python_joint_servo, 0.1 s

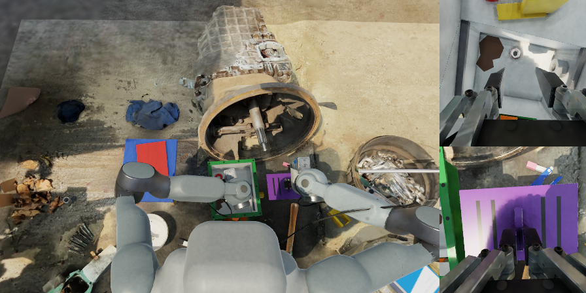R joints 0 26 -69 111 120 -25 47, 399 -248 220, 26 5 -97, 7 -100 -4, 8. L joints 2 -75 79 -89 -143 -18 -66, 372 -22 129, 20 3 -98, 31 -95 3, 39. Camera 7 17 1583, 38 1 -93, 2 -100 -1
right.servo_j([0.006, 0.446, -1.212, 1.940, 2.086, -0.436, 0.814])
right.gripper.move(0.008)
left.servo_j([0.038, -1.307, 1.374, -1.553, -2.502, -0.308, -1.151])
left.gripper.move(0.039)

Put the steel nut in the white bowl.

right.gripper.move(0.000)
left.servo_j([0.061, -1.313, 1.370, -1.519, -2.501, -0.326, -1.130])
left.gripper.move(0.040)
